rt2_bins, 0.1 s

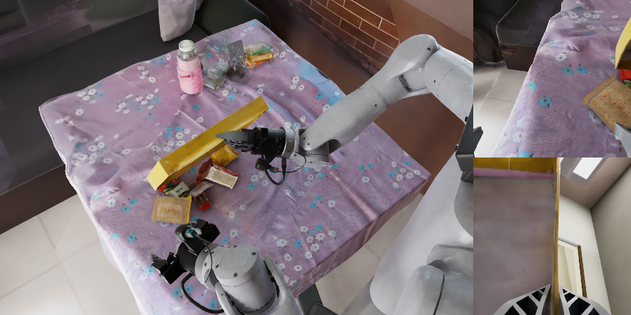R 498 -53 253, 76 58 29, -46 16 87, 3. L 460 205 183, 81 -9 -57, -14 -99 -3, 83. Camera 170 431 959, 30 -51 -80, -85 -52 2

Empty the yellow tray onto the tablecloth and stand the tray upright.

0 127 114 135 136 145 118 255 128 128 128 128 128 128 0
